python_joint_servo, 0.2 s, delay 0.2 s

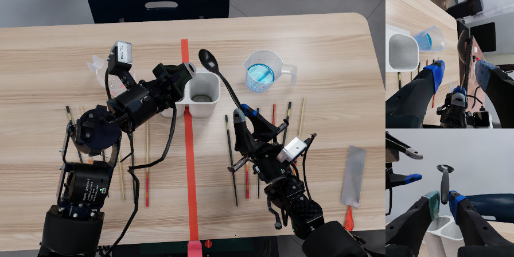R joints 9 25 -37 53 27 22 68, 331 -97 214, 76 46 45, 60 -78 -20, 9. L joints -20 -11 16 95 -75 22 46, 386 3 264, 63 -69 -35, -6 -49 87, 35. Camera 140 7 754, 28 -2 -96, -5 -100 1
right.servo_j([0.152, 0.428, -0.653, 0.920, 0.468, 0.392, 1.190])
right.gripper.move(0.009)
left.servo_j([-0.350, -0.194, 0.275, 1.656, -1.310, 0.378, 0.806])
left.gripper.move(0.035)

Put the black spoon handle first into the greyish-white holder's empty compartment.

right.servo_j([0.163, 0.420, -0.661, 0.897, 0.458, 0.409, 1.212])
right.gripper.move(0.000)
left.servo_j([-0.353, -0.160, 0.251, 1.649, -1.281, 0.388, 0.828])
left.gripper.move(0.036)
